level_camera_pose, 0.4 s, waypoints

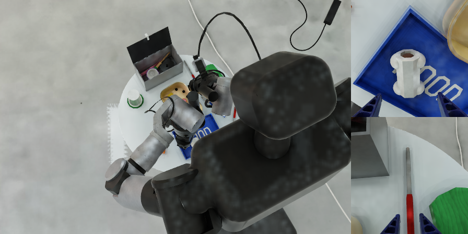R 86 1325 548, -30 75 59, 89 0 45, 22. L 57 1307 297, 8 100 -3, 41 -1 91, 60. Camera 1377, 0 96 28, 100 0 0
R522831387470575559589500545022 L514827324508600497541499591060

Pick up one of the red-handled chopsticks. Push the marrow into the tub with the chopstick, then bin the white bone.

R521836388469575559589500546022 L514831324508600496540501591044
